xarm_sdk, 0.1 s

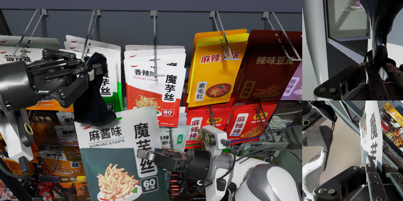R 239 -5 713, 11 98 19, 68 6 -73, 8. L 255 71 984, 44 -89 -9, 90 44 0, 10. Camera -119 -14 1326, 65 -2 -76, -1 -100 2
right.set_servo_cartesian([238.7, -4.9, 712.7, -75.5, -41.3, -16.3])
right.set_gripper_position(74)
left.set_servo_cartesian([255.4, 70.8, 983.6, 178.7, 85.1, 114.9])
left.set_gripper_position(98)

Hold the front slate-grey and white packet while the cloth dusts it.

right.set_servo_cartesian([242.4, -1.5, 720.5, -75.4, -38.1, -17.5])
right.set_gripper_position(71)
left.set_gripper_position(0)
